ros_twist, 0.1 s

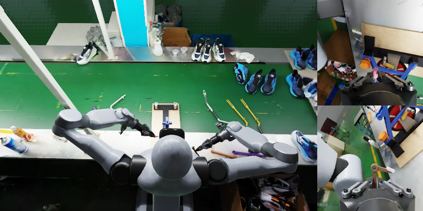R 214 -200 132, -37 81 -45, 63 -14 -77, 10. L 307 89 147, -15 -71 -69, 96 5 -27, 11. Camera -192 33 1330, 54 2 -84, 3 -100 -1

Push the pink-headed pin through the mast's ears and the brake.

right_twist: {linear: {x: 0.011, y: 0.091, z: 0.021}, angular: {x: 0.26, y: 0.41, z: -0.47}}
right_gripper: {position: 0.000}
left_twist: {linear: {x: 0.009, y: -0.004, z: 0.011}, angular: {x: -0.01, y: -0.02, z: 0.03}}
left_gripper: {position: 0.000}
